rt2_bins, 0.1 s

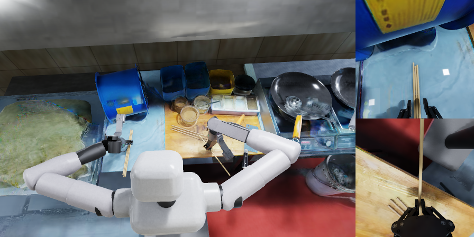R 324 -232 37, -1 3 -100, -49 87 4, 5. L 391 247 35, 42 -4 -91, -9 -100 0, 29. Camera -137 -46 1193, 50 -1 -87, -5 -100 -2

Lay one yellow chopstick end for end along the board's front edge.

0 127 128 127 129 128 142 255 128 128 128 128 128 128 151
